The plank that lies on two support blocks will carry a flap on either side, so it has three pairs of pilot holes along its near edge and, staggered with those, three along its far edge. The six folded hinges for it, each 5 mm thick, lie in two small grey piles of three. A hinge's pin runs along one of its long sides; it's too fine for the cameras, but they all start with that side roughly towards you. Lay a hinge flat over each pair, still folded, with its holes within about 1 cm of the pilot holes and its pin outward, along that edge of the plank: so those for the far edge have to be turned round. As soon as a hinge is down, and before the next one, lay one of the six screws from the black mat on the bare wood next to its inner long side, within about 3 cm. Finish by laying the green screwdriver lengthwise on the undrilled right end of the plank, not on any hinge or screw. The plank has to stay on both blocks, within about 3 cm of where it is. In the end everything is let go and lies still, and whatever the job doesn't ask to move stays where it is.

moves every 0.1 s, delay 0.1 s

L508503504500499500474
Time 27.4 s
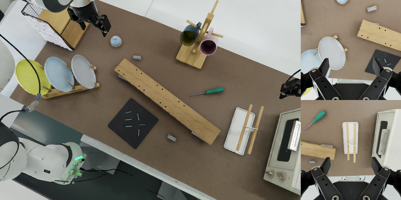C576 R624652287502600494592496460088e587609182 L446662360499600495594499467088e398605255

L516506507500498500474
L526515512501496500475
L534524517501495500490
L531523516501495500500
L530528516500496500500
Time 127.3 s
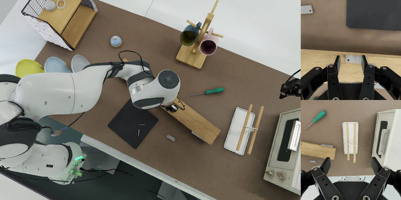C576 R624652287502600494592496460088e587609182 L518726297503600495417505556038e412612266

L454492473507484504493
L451498475508485504500
L451503475508486504500
L452505476507487503500
L453509475507487503500
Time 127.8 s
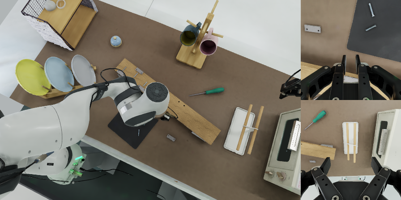C576 R624652287502600494592496460088e587609182 L507724284502600494409504541022e408606243

L454512474507487503500
L456512475506488502500
L457518477506486502500
L459521479505484501500
L466518486505486501500
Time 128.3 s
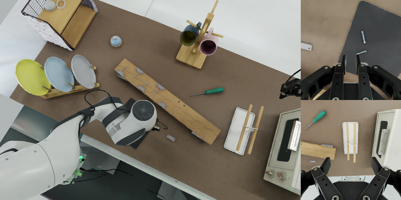C576 R624652287502600494592496460088e587609182 L496729272501600496404502528022e405606223

L471520491505485501500
L476520494504484502500
L480518496503485502500e496502489
L484519497503487502500
L487518498503488501500
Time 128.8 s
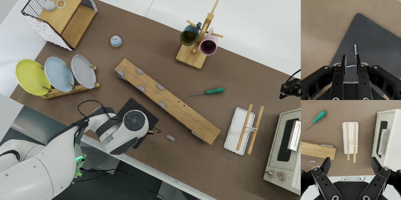C576 R624652287502600494592496460088e587609182 L489736268501600498401501514022e403607217

L489518497502490501500
L491518497501492501500
L492517498500494501500
L493516499499495501500
L494516500499495501500
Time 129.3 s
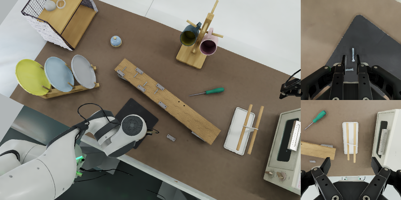C576 R624652287502600494592496460088e587609182 L488739267501600501400501508022e403607217

L494516500499496501500
L494516500499496502500
L494514500499496502500
L494512500500497502500
L494510501500497502500
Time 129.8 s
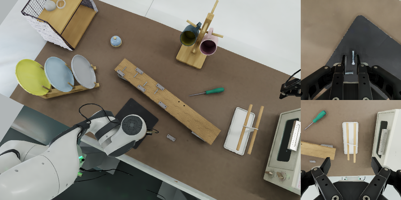C576 R624652287502600494592496460088e587609182 L488742267501600500400501506022e405607219

L493508501500497502500
L493508501500497502500
L493508501500497502500
L494507501
L496505501
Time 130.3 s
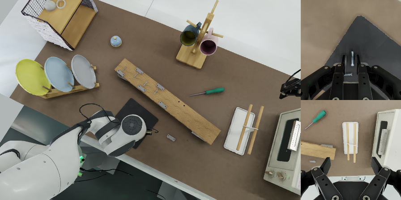C576 R624652287502600494592496460088e587609182 L487743267501600500400501505022e405606220

L498502501
hold
hold
hold
L500500500501500500478
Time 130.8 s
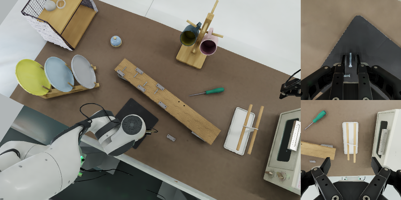C576 R624652287502600494592496460088e587609182 L486744267500600500400500504022e406606221

L500500500501500500478
L500498500500500500478
L499496500500500501493
L499489500500503500500
L499482500500506500500
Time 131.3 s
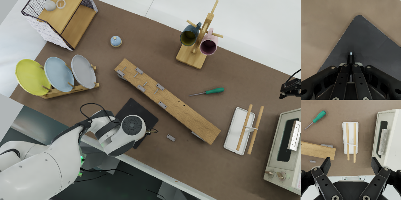C576 R624652287502600494592496460088e587609182 L487744267500600500400500504003e405606221

L504469505500511500500
L509457510500516500498
L519449522501518500498
L527447532502519500498
L531455535502518500498
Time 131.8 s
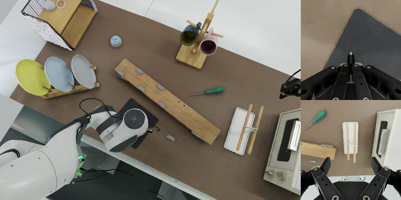C576 R624652287502600494592496460088e587609182 L490736271500600499401500516003e404606221

L532465536501516500498
L533474533498515500498
L526485521496512500498
L529490519495511500498
L531492521495512501498
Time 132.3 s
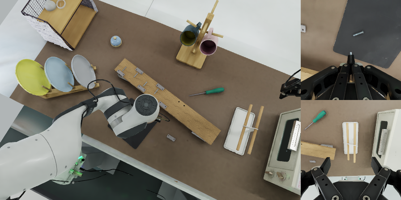C576 R624652287502600494592496460088e587609182 L499725285500600504405499531003e407605230

L535491525496513501498e508505575
L531492518495509500498
L533495519494509500498
L532497523495511501498
L528497520496510501498
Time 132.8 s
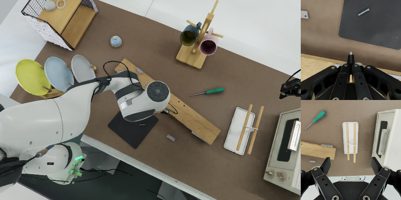C576 R624652287502600494592496460088e587609182 L509724296500600504410499544003e409607251

L529499519495512501498
L527500517496513501498
L523499513497512502498
L521500511497512502498
L518500509498511502498
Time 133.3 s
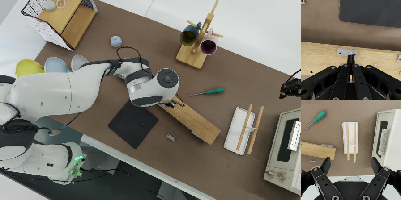C576 R624652287502600494592496460088e587609182 L517725304501600501416500554003e411613268

L516500508499510502498
L511498505499508502498
L508499502499506502498
L506500501499505501498
L505501501500505501498
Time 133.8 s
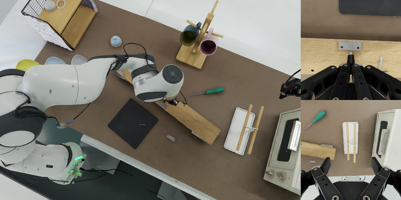C576 R624652287502600494592496460088e587609182 L521728307501600500419501559003e414617275

L505499501500505501498
L506500500500504501498
L506501500500504501498
L506501500500504501498
L505501499500504501498
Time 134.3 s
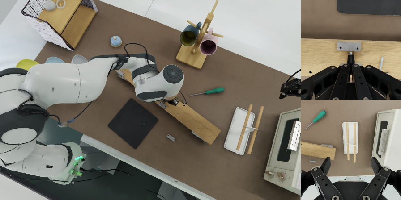C576 R624652287502600494592496460088e587609182 L521729308500600500420500560003e414618276

L505501499500503501498
L504500498500503501498
L505497499
L505497499
L504497499
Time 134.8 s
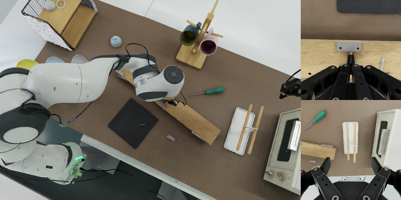C576 R624652287502600494592496460088e587609182 L521730308500600500420500560003e415618277

L503497499
L501497500
L499497501
L498498501
hold
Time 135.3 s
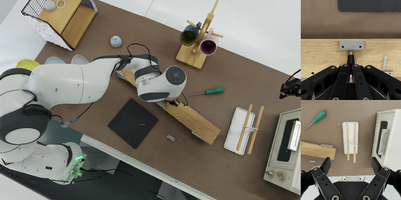C576 R624652287502600494592496460088e587609182 L522730308500600501422499562003e416618276

hold
hold
hold
L500499499499500499520
L500499499499500499520
L500497499499500499520
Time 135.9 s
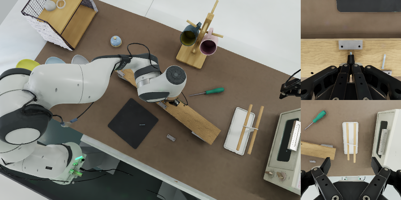C576 R624652287502600494592496460088e587609182 L522730308499600501422499562009e416618276

L500495499499500499508
L500489497499499499500
L500484494
L501481481500498500540
L501480470500497500540
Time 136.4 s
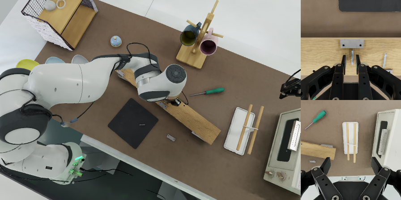C576 R624652287502600494592496460088e587609182 L523728307500600499422501562022e416618276

L501483459501497501540
L499486453503495501527
L496491457504495502514
L495496456504495502500
L495500456504495501500
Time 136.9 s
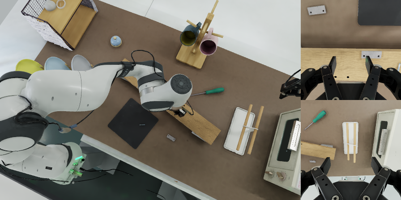C576 R624652287502600494592496460088e587609182 L527724293501600497421503562063e416616272

L496502455504494501500
L498506454504494500500
L499510454504494500500
L499512456503495499500
L499517459504495499500
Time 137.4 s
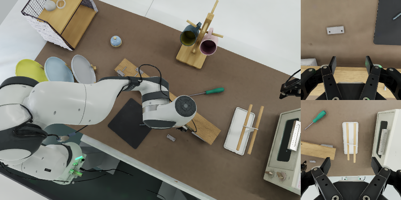C576 R624652287502600494592496460088e587609182 L528727275499600497420501559063e418615268

L499521463504494499500
L499519474504495499500
L500523482504495499500
L501525489504495499500
L501523493503496499500
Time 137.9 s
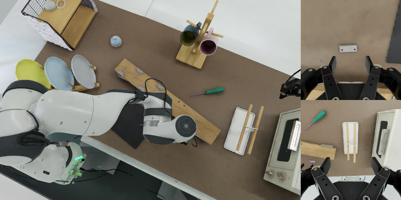C576 R624652287502600494592496460088e587609182 L529732263498600498418500557063e421615265

L502524494502496499500
L502523496502497498500
L502520498502497498500
L502518498502497498500
L502516499502497498500
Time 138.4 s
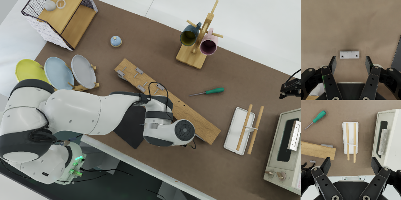C576 R624652287502600494592496460088e587609182 L528739261498600498416500555063e424617267

L502514499502498498500
L502513499502498498500
L502513499502498498500
L501512499503498498500
L501510499503498498500
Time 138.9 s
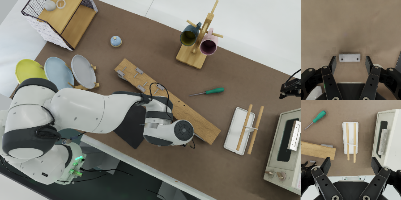C576 R624652287502600494592496460088e587609182 L529743261498600498416500555063e425619269

L501508499502498499500
L501506499502498498500
L502505500502498498500
L502504500502498498500
L502504500503498498500
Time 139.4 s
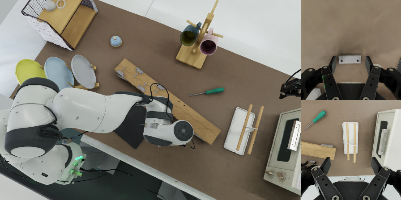C576 R624652287502600494592496460088e587609182 L529744261499600498416500554063e426619269

L501504499
L500503499
hold
hold
L500499502
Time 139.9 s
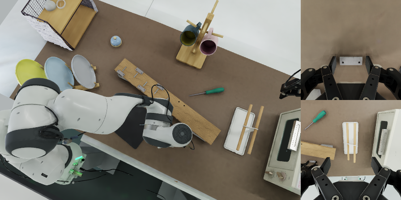C576 R624652287502600494592496460088e587609182 L529745260500600500415500553063e427619269

L500498502
hold
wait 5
L500498501500500500460
L500498501500500500460
L500497501500500500460
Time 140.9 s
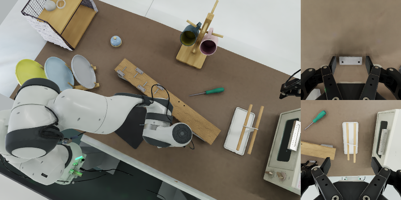C576 R624652287502600494592496460088e587609182 L529745260500600500415500553055e427619269

L499495500500500500460
L499490500500500501460
L499486500500500501460
L498482500500495501460
L496480500499490501490
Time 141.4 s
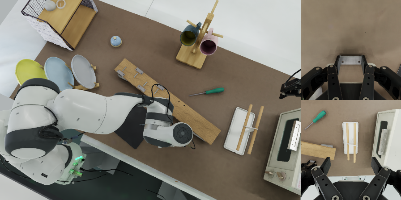C576 R624652287502600494592496460088e587609182 L530743261501600501415500552045e426619268

L495479501499483502490
L494479502499477502490
L495480502499474502490
L496481503499473502490
L496483505498472502490
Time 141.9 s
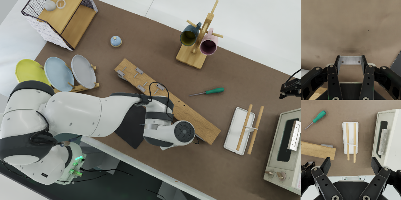C576 R624652287502600494592496460088e587609182 L531737262501600501405501532045e424617265

L497484507498472502490
L497485508498472502490
L498486509499472502490
L499487508499472502490
L499487508499472502490
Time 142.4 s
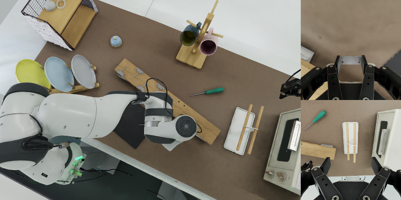C576 R624652287502600494592496460088e587609182 L532732266501600501400501497045e423615263

L500488507498472501490
L500489508498471501490
L499490508498471502490
L499490509498472502490
L500491508498472502490
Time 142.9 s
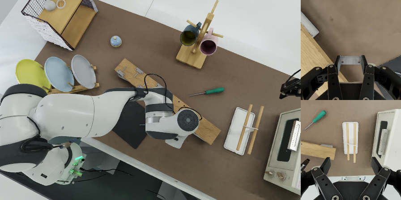C576 R624652287502600494592496460088e587609182 L533729271502600501408502462045e423614262

L501491508498472502490
L501492509498472502490
L501493508497472502490
L501494508497472501490
L501495508497472501490
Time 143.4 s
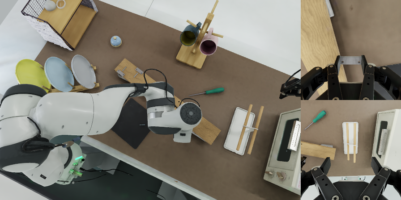C576 R624652287502600494592496460088e587609182 L535726277501600502429503430045e423615262

L501496509497472502490
L502496509497472502490
L503497508497472502490
L504498508496472501490
L504500507496472501490
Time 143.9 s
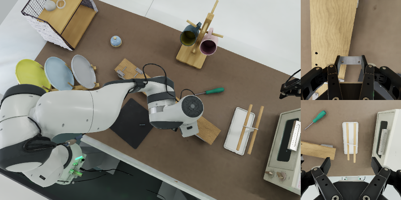C576 R624652287502600494592496460088e587609182 L536723284502600503458504409045e424615262

L504501508496472502490
L505503508496472502490
L507504507495472502490
L508506507495472501490
L508507507494473501490
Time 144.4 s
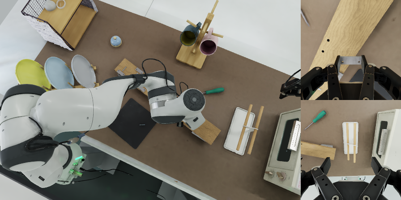C576 R624652287502600494592496460088e587609182 L537722289501600504490504401045e425616262

L508508508494473501490
L508508508495472501490
L509508508495472501490
L509509507495472502490
L509509507495472502490
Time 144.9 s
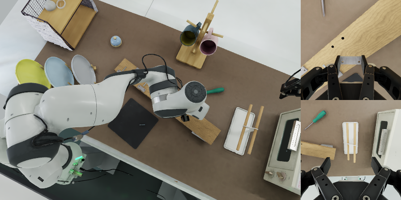C576 R624652287502600494592496460088e587609182 L538721295502600504525503403045e427617264

L509510508495472501490
L509510508495473501490
L508511508495473501490
L508511508495472501490
L508512508495472501490
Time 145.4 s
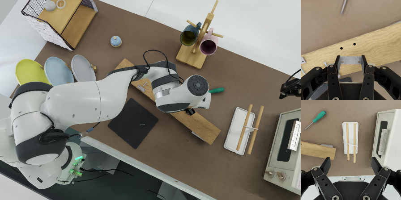C576 R624652287502600494592496460088e587609182 L540722300502600504557502418045e429619265

L508514508495475502490
L508515507495480502490
L507515503495486502490
L506516499495492501490
L505517496495496501490
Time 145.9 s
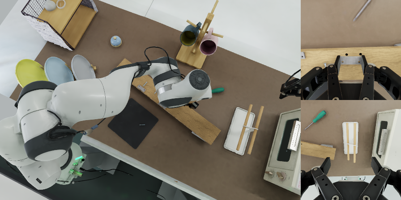C576 R624652287502600494592496460088e587609182 L542724305501600504577501436045e431622267

L504517495495498501490
L504515495496498501490
L505516496496499501490
L505517496496499501490
L505516496496499500490
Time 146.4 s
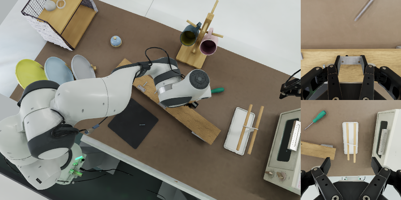C576 R624652287502600494592496460088e587609182 L542726305500600503578502437045e432623268

L505514496497499500490
L505512496497499500490
L505511496497499500490
L505510496497499500490
L504510496497499500490
L504509496497499500490
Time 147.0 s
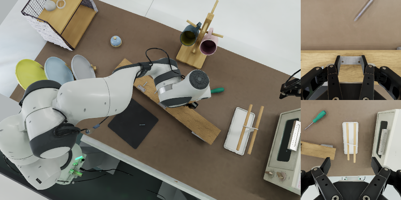C576 R624652287502600494592496460088e587609182 L542728305500600502578501437045e433624268

L504506497
L503503499
hold
hold
L499498500
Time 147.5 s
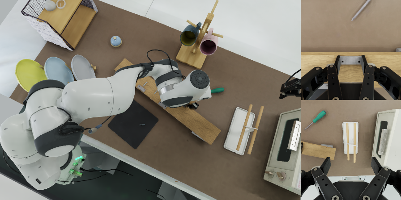C576 R624652287502600494592496460088e587609182 L543731305500600500579499438045e435625269

L498498499
L498499499
L498499499
L498499499
L497499499
L497499500
L497499500
L497498500500501501517
L497498500500501501517
L498496500500501501517
